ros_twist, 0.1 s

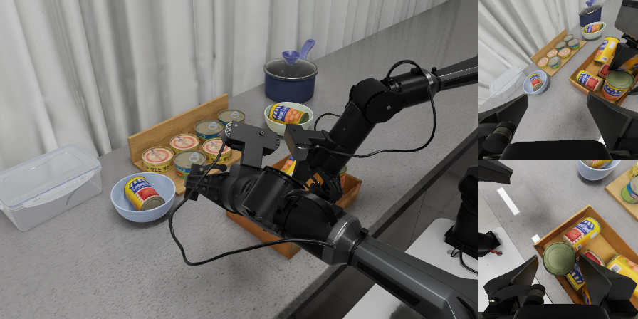R 225 59 101, 29 41 -86, 82 -57 0, 70. L 267 208 182, 75 -39 -53, -61 -71 -35, 99. Camera -145 590 623, 58 -58 -57, -71 -71 0

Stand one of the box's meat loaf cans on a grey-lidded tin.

right_twist: {linear: {x: 0.004, y: 0.002, z: -0.009}, angular: {x: 0.00, y: 0.00, z: 0.00}}
right_gripper: {position: 0.069}
left_twist: {linear: {x: 0.000, y: 0.000, z: 0.000}, angular: {x: 0.00, y: 0.00, z: 0.00}}
left_gripper: {position: 0.099}
